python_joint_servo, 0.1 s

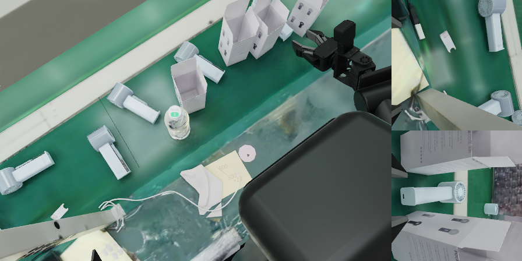R joints 29 -11 -25 -101 -10 13 25, 358 -433 70, 88 3 -48, 4 -100 1, 49. L joints 50 16 35 -127 1 37 -45, 215 432 97, 58 -19 -79, -31 -95 -1, 91. Camera 173 91 950, 16 -11 -98, -58 -82 0
right.servo_j([0.504, -0.187, -0.438, -1.767, -0.181, 0.233, 0.431])
right.gripper.move(0.049)
left.servo_j([0.868, 0.284, 0.613, -2.220, 0.020, 0.654, -0.783])
left.gripper.move(0.091)

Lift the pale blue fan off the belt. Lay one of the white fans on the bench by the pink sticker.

right.servo_j([0.485, -0.219, -0.394, -1.713, -0.213, 0.198, 0.387])
left.servo_j([0.971, 0.203, 0.579, -2.288, 0.061, 0.606, -0.683])
left.gripper.move(0.087)
